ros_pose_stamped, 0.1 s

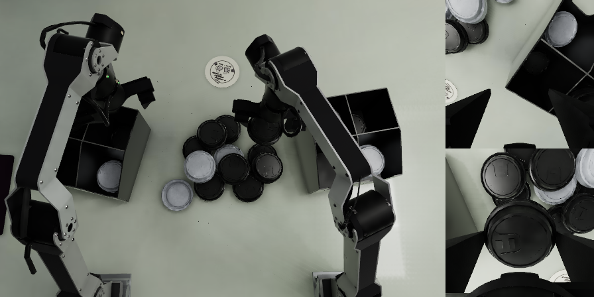R 373 -109 148, -8 4 -100, 15 99 2, 82. L 399 209 185, 0 0 -100, -33 94 0, 87. Camera 151 -2 856, 23 -1 -97, -2 -100 1
right_pose: {position: {x: 0.3729, y: -0.1094, z: 0.1475}, orientation: {x: -0.075, y: -0.996, z: -0.015, w: 0.044}}
right_gripper: {position: 0.0817}
left_pose: {position: {x: 0.3987, y: 0.2086, z: 0.1847}, orientation: {x: -0.167, y: 0.986, z: 0.001, w: 0.001}}
left_gripper: {position: 0.0865}

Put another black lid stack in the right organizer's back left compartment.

right_pose: {position: {x: 0.3809, y: -0.1554, z: 0.1837}, orientation: {x: -0.162, y: -0.986, z: -0.012, w: 0.024}}
right_gripper: {position: 0.0706}
left_pose: {position: {x: 0.3930, y: 0.1255, z: 0.1698}, orientation: {x: -0.093, y: 0.996, z: 0.001, w: -0.003}}
left_gripper: {position: 0.0878}
